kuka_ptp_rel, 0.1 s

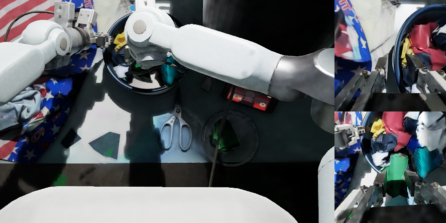R joints -1 77 -60 73 132 -25 62, 515 59 181, 21 12 -97, 8 -99 -10, 32. L joints 11 -57 58 -54 -94 23 -2, 627 165 89, 44 -33 -84, -22 -94 26, 32. Camera 87 -10 1174, 29 0 -96, 1 -100 0

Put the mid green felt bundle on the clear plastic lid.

R: PTP_REL {A1 -0.16, A2 -1.89, A3 -0.51, A4 2.65, A5 -0.32, A6 -0.16, A7 0.05}
R: GRIP(0.0)
L: PTP_REL {A1 -0.18, A2 1.73, A3 -0.25, A4 -2.80, A5 -0.41, A6 0.35, A7 -1.15}
L: GRIP(32.9)
